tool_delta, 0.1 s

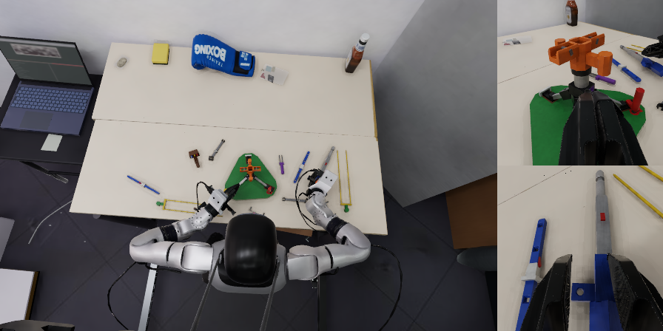R 284 1036 331, 27 52 81, 87 24 -44, 27. L -27 956 260, 70 10 71, 71 0 -70, 0. Camera 1079, 1 94 33, 100 -1 0

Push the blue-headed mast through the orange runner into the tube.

R503509504496502501501 L500500500
